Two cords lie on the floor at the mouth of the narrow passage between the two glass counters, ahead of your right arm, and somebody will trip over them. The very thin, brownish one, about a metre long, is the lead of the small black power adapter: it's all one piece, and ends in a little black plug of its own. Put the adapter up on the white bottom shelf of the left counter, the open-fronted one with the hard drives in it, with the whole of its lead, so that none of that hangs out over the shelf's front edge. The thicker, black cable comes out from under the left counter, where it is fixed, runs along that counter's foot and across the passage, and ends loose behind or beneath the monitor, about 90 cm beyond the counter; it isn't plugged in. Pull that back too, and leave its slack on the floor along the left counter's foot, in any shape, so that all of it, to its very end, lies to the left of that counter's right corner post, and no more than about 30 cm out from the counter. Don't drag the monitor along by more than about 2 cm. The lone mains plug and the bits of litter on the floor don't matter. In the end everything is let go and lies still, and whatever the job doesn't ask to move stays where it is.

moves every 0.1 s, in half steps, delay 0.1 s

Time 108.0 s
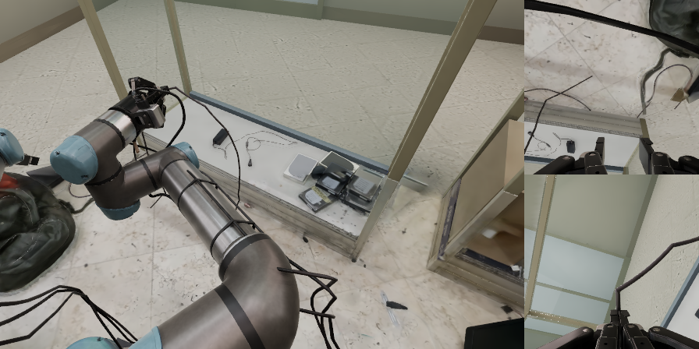C549 R436606417526515595525594479004 L337648397519581556405500532040

hold
hold
hold
hold
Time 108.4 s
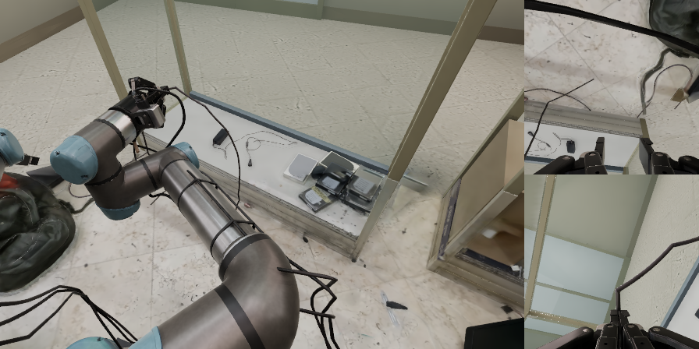C549 R436606417526515595525594479004 L337648397519581556405500532040

hold
hold
hold
hold
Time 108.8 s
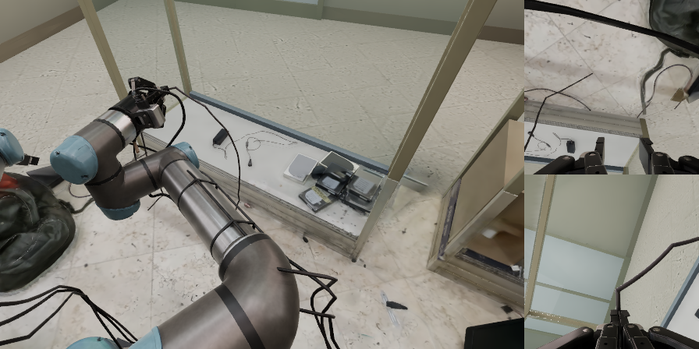C549 R436606417526515595525594479004 L337648397519581556405500532040

hold
hold
hold
hold
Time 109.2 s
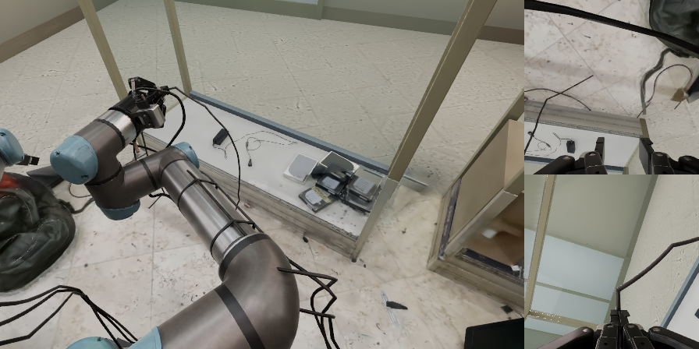C549 R436606417526515595525594479004 L337648397519581556405500532040

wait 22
R505518509498500501496
R522570533490500501497
R549652563477500506496
R589754592458500514496
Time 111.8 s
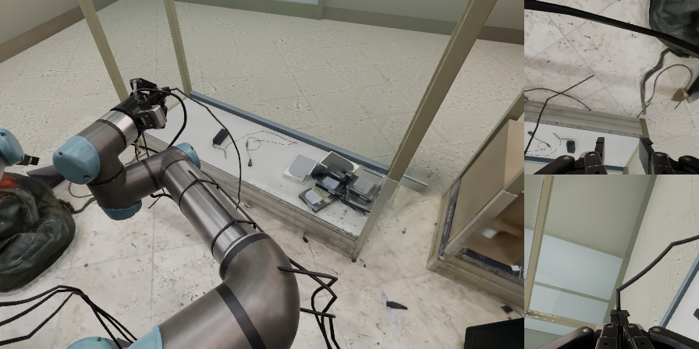C549 R437609419526516595525594477004 L337648397519581556405500532040

R580728578462500513496
R620806579448504522497
R596738552460504518497
R640822538444512528497
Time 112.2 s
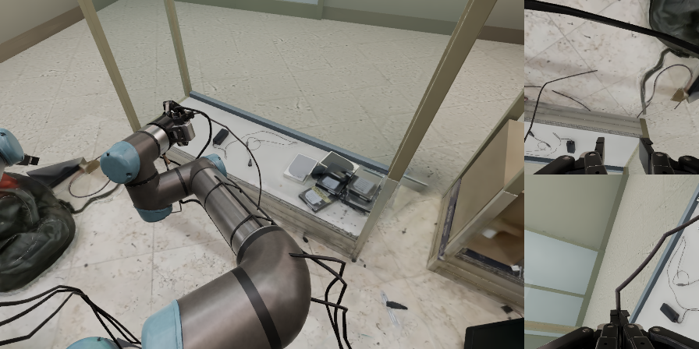C549 R447637429525533591519591462004 L337648397519581556405500532040

R613752522455510522497
R586690511465510516497
R628766484450518528497
R602710482461516522497
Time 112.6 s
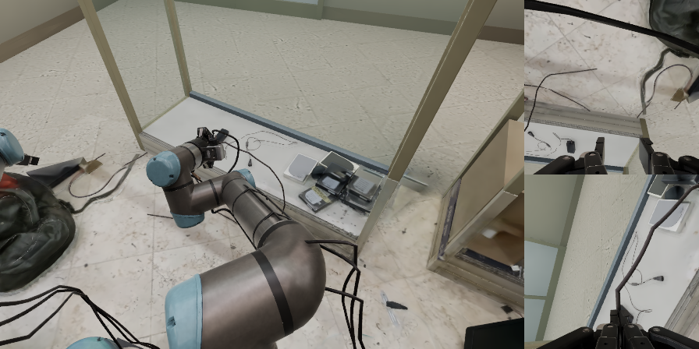C549 R460668433524552582509583445004 L337648397519581556405500532040

R659816439439528538497
R628752441452524531497
R599690449462520524497
R630748398448532535497
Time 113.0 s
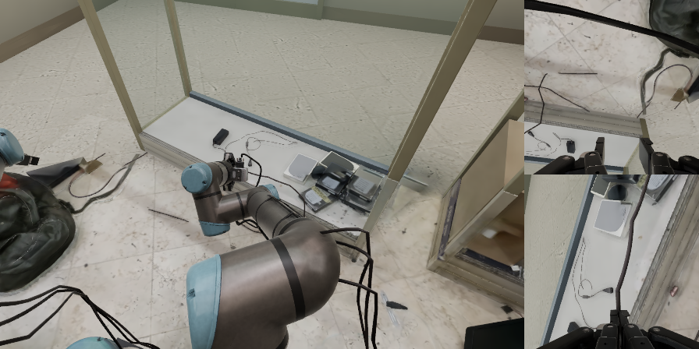C549 R476700429523570568494570429004 L337648397519581556405500532040

R599692413459526527497
R638764347438544542496
R606706371450536534497
R623742312437552545497
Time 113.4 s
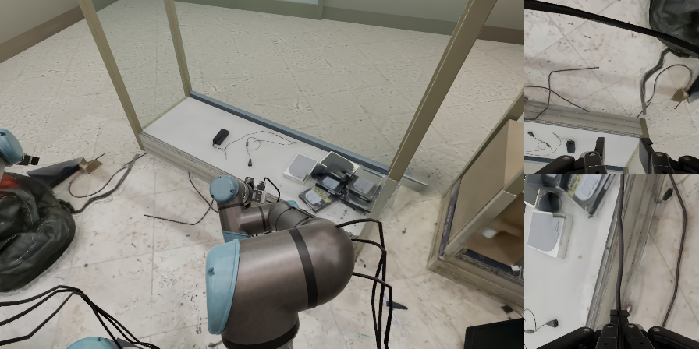C549 R490726417520584550476553419004 L337648397519581556405500532040

R591678348452542533497
R595692302443554539497
R567638346457542530497
R565640319452548531496
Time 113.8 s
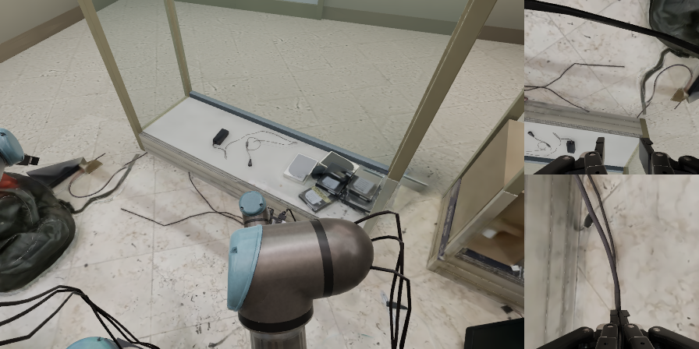C549 R503751397513596526454529416004 L337648397519581556405500532040

R552624319454548531497
R541602342460542526497
R526570385470532519497
R515542427481520513496
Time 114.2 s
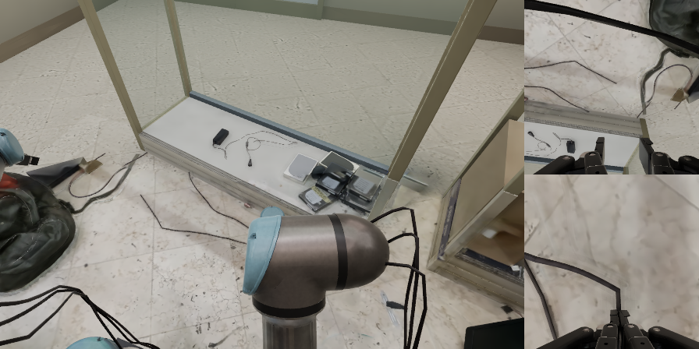C549 R509766377504600506436507424004 L337648397519581556405500532040

R508522461489512506497
R504510480495506504497
R501504491
R501502496
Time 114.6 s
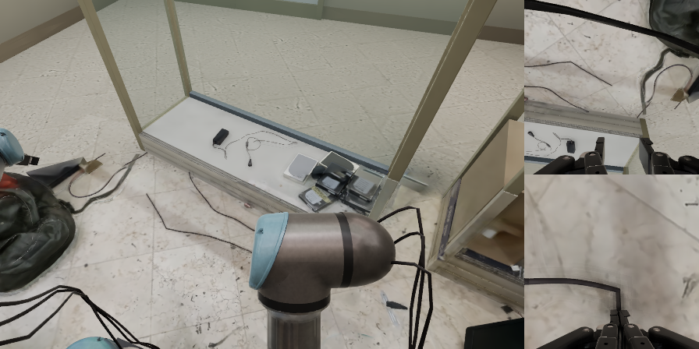C549 R511770371500600500431500428004 L337648397519581556405500532040

hold
hold
hold
hold
R500500500500498500532
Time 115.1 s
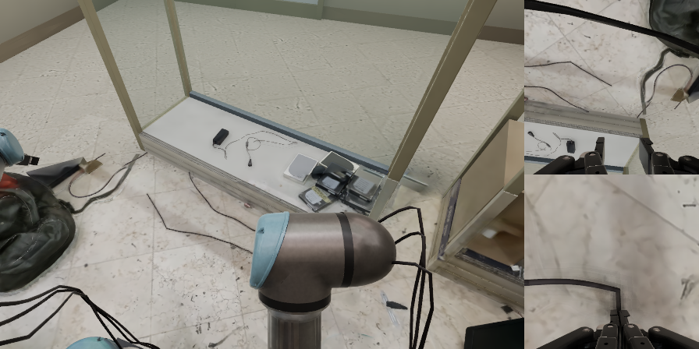C549 R511770370500600499430499428004 L337648397519581556405500532040

R500500500500498500532
R500500500500498500532
R500500500500500500532
R500488500500500500517
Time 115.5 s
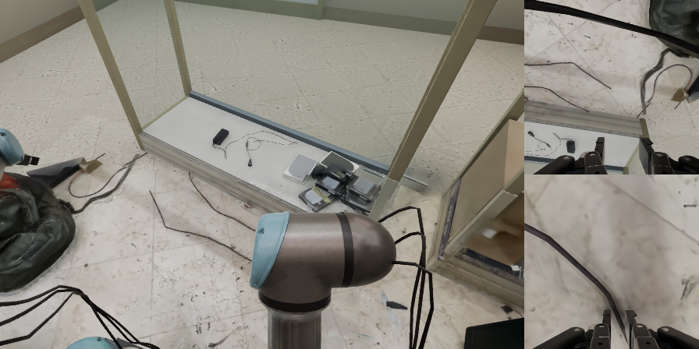C549 R511770370500600499431499428025 L337648397519581556405500532040

R500476500
R500476500
R499476503
R499484503
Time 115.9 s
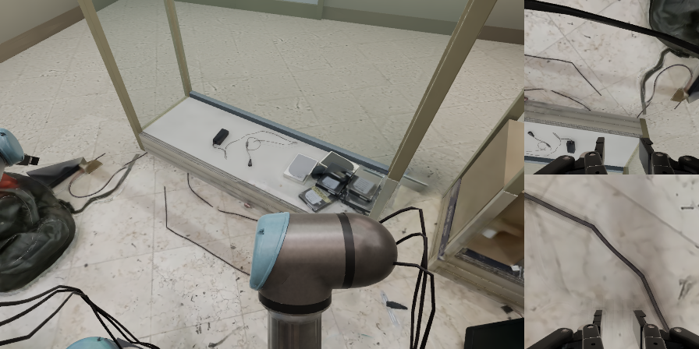C549 R511768370500600499431499428036 L337648397519581556405500532040

R499490503
R499494503
R499494503
R501496502
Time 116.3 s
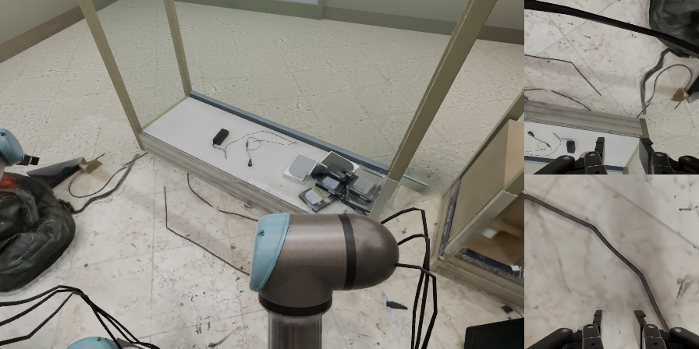C549 R511767370500600499431499428036 L337648397519581556405500532040

hold
hold
hold
hold
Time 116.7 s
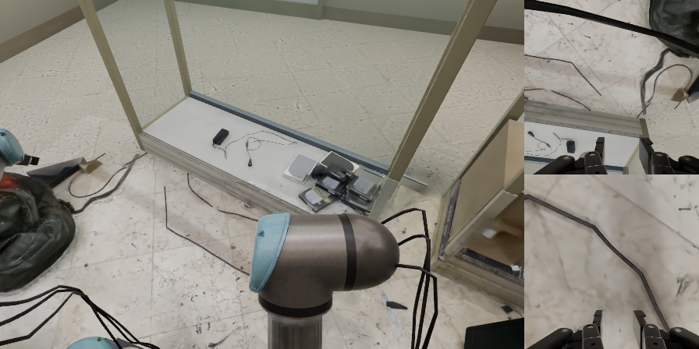C549 R511767370500600499431499428036 L337648397519581556405500532040

hold
R503496501
R509484501502496499500
R517466500501490497500
R530442500503482497500
R544418498503474497500
R555396494505468496500
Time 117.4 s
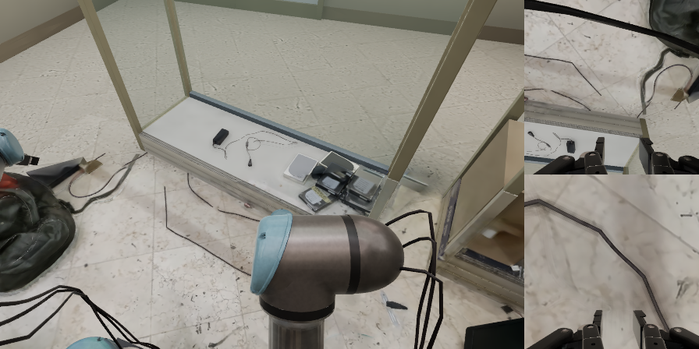C549 R513763370500600500433500425036 L337648397519581556405500532040

R568374487505460496500
R578358480506454494500
R586344468506448492500
R591334458505444490500
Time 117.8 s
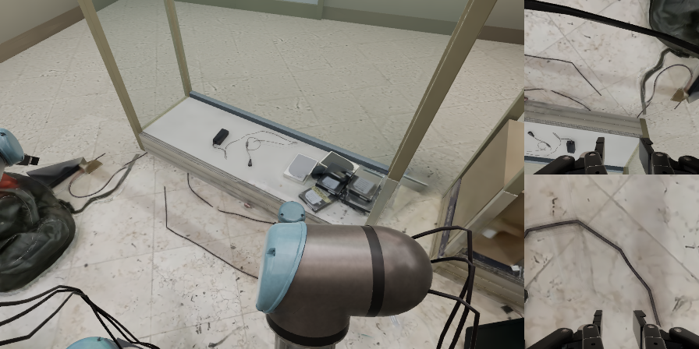C549 R520749369502600503446503416036 L337648397519581556405500532040

R595330444505440490500
R597328431506436487500
R596330416506434485500
R593334402504432486500
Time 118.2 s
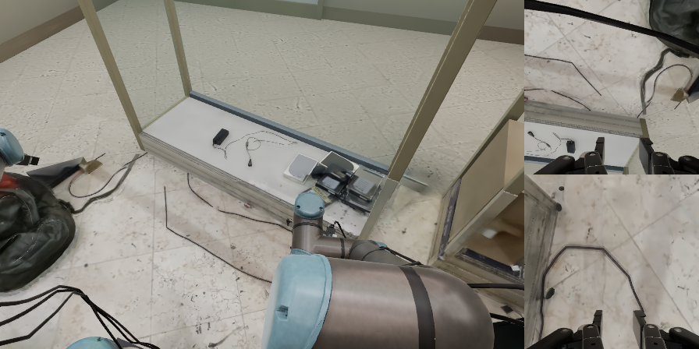C549 R532728363505600506468507405036 L337648397519581556405500532040

R589342391503432484500
R584354380500432483500
R577366374500432481500
R569380368500432481500
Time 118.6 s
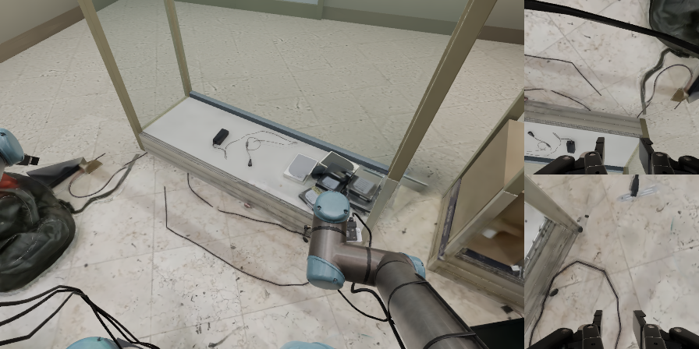C549 R543708351509599510497510401036 L337648397519581556405500532040

R560396367497434480500
R550410369497436480500
R543426373495440480500
R534440378495444480500
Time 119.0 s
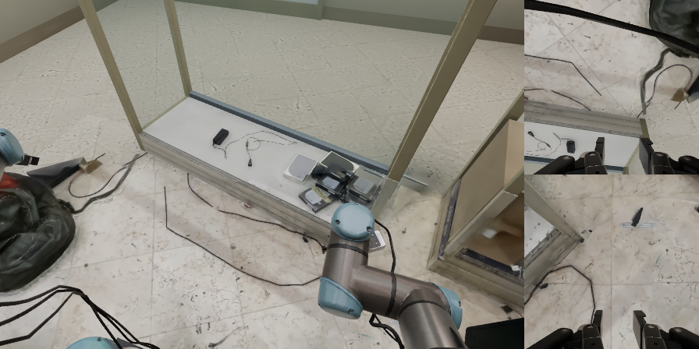C549 R550695336514598513525509404036 L337648397519581556405500532040

R529452386494448483500
R522464397494452483500
R518472411493458486500
R513480426494464487500
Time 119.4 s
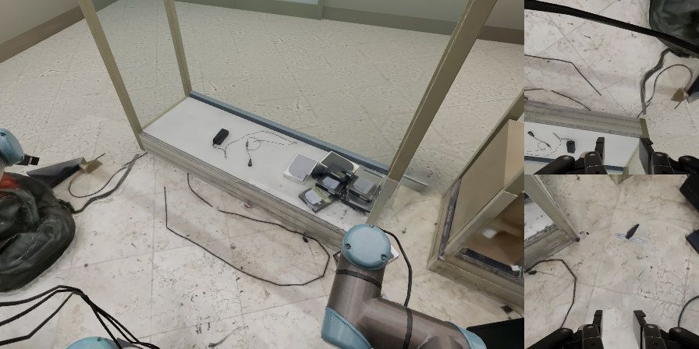C549 R554688322518597515546505411036 L337648397519581556405500532040

R509486440495472491500
R507492458496480493500
R503496472497488497500
R501500485499494496500
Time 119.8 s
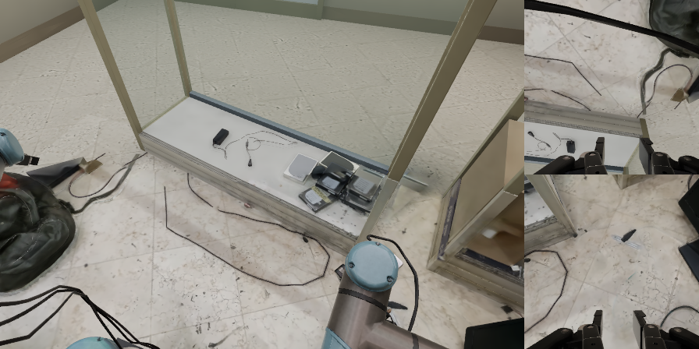C549 R555686314521597515557501418036 L337648397519581556405500532040

R501500491
R501502496
hold
hold
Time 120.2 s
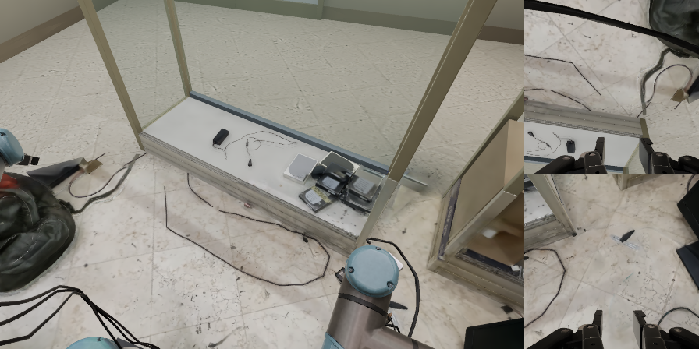C549 R556686313521596515559500419036 L337648397519581556405500532040

hold
hold
hold
hold
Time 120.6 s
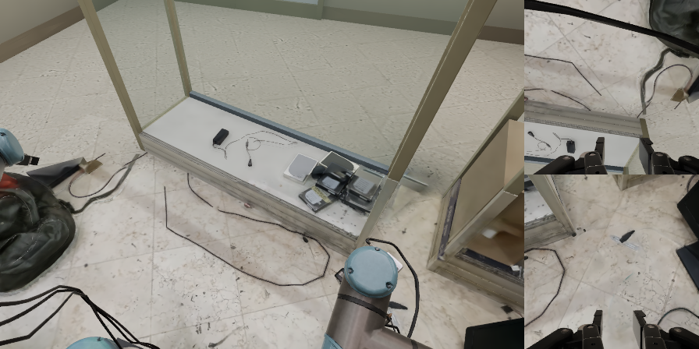C549 R556686313522596515559500419036 L337648397519581556405500532040

hold
hold
hold
hold
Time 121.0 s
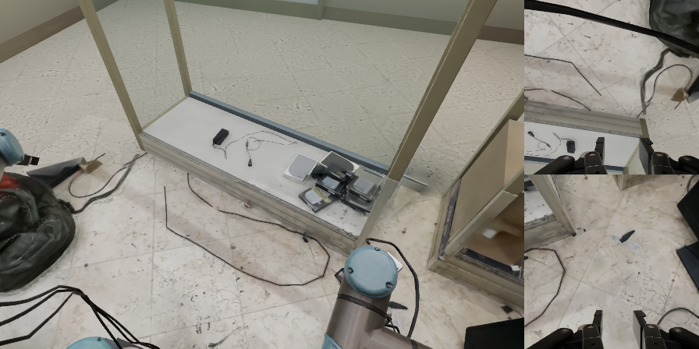C549 R556686313522596515559500419036 L337648397519581556405500532040

hold
hold
hold
hold
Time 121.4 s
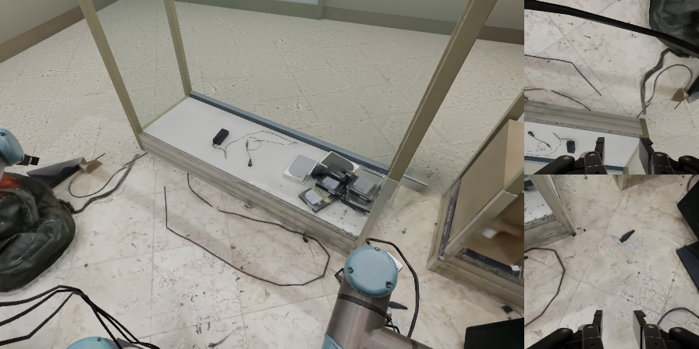C549 R556686313522596515559500419036 L337648397519581556405500532040

done
